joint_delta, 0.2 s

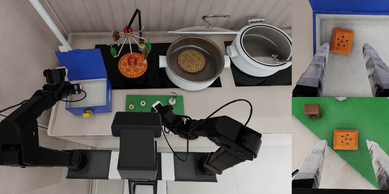R joints 56 96 -31 -21 -15 7, 227 -68 64, 51 43 -74, 65 -76 1, 60. L joints 2 86 -54 16 1 -5, 336 349 141, 57 6 -82, 12 -99 1, 49. Camera 9 -31 844, 37 2 -93, 3 -100 -1

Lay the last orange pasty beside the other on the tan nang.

L509505499496502497501
